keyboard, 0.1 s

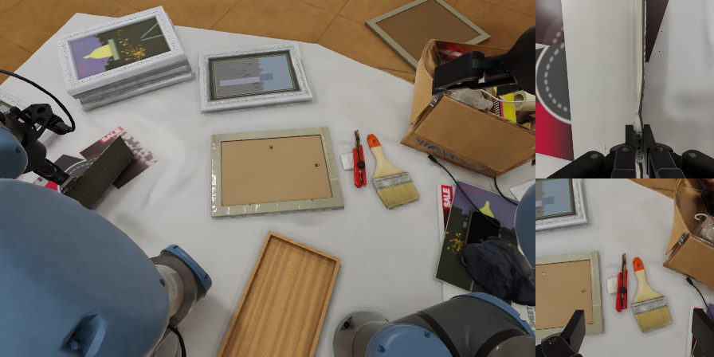R 288 309 287, 1 88 48, 100 0 -1, 88. L -471 587 264, 0 100 -1, 87 0 -49, 9. Camera 719, 0 91 42, 100 0 0

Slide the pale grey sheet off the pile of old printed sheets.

L> a12 f7 w7 x9
